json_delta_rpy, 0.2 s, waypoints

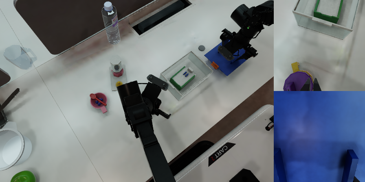R 349 -335 58, -1 -1 -100, 100 7 -1, 81. L 351 112 128, 19 -60 -78, -93 -37 6, 5. Camera 206 291 772, 30 -21 -93, -57 -82 0

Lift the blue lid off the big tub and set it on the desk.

{"right": {"position": {"x": 2.2, "y": -5.4, "z": -28.5}, "rotation": {"roll": 0.1, "pitch": -0.6, "yaw": 0.4}, "grip": 0.75}, "left": {"position": {"x": 0.1, "y": -0.1, "z": 0.3}, "rotation": {"roll": 0.0, "pitch": 0.0, "yaw": -0.1}}}
